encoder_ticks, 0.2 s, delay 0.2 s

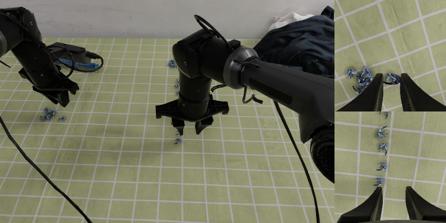R joints 36 129 -110 -6 68 33, 403 -29 49, 13 2 -99, 7 -100 -1, 30. L joints 2 129 -110 -7 67 25, 491 277 55, 14 -5 -99, -40 -92 -1, 17. Camera 11 18 525, 68 0 -73, 0 -100 -1
2461,3511,796,1984,2824,2424,30,2071,3520,796,1971,2810,2329,17

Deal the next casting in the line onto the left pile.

2489,3554,750,1968,2837,2467,31,2095,3556,759,1963,2823,2344,0
